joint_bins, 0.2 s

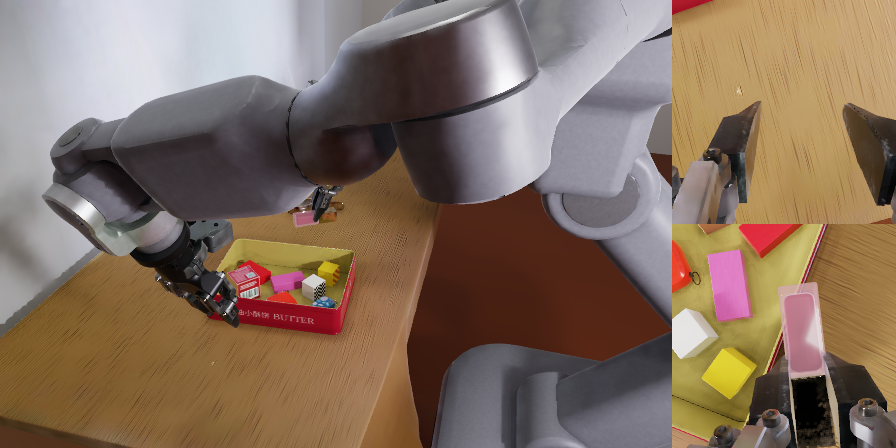R joints 3 55 -61 110 120 -37 63, 413 -1 113, 28 18 -94, 55 -84 0, 19. L joints -12 -26 62 -77 -21 -12 73, 436 342 137, -11 -41 -91, -97 26 0, 45. Camera 121 877 643, 24 -83 -51, -96 -28 0

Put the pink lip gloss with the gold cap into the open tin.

130 157 120 100 123 130 120 13 128 128 128 128 128 128 128 129
